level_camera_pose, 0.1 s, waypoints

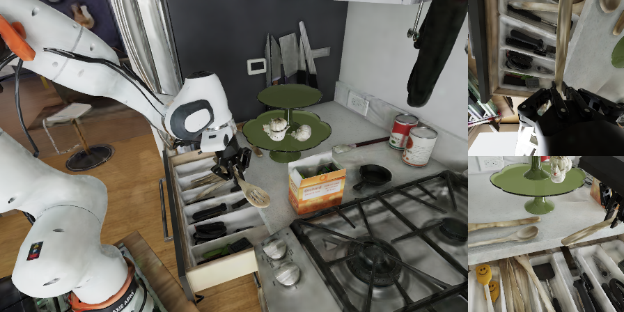R -41 524 632, 18 98 1, 84 -16 52, 21. Camera 584, -6 56 82, 99 11 0
R490631408518598501584484552021

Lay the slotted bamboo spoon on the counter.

R499632408519598498589484542000
